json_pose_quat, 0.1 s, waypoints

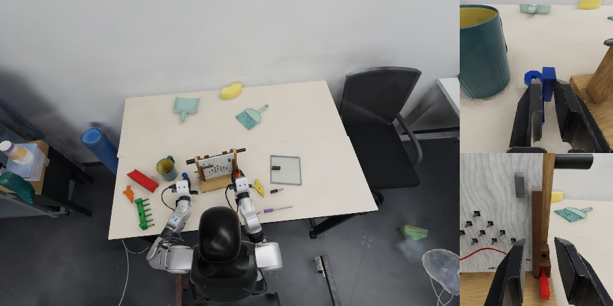R 356 -51 134, 98 21 -7, 21 -98 0, 27. L 366 178 58, 96 4 -27, 4 -100 0, 12. Camera -85 -32 1110, 48 0 -88, -3 -100 -2
{"right": {"position": [0.356, -0.051, 0.134], "rotation": [0.073, -0.726, -0.076, -0.680], "gripper": 0.027}, "left": {"position": [0.366, 0.178, 0.058], "rotation": [0.013, -0.797, -0.014, -0.604], "gripper": 0.012}}

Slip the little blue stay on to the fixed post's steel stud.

{"right": {"position": [0.357, -0.050, 0.134], "rotation": [0.076, -0.726, -0.082, -0.678], "gripper": 0.028}, "left": {"position": [0.325, 0.179, 0.074], "rotation": [0.036, -0.793, -0.048, -0.607], "gripper": 0.000}}
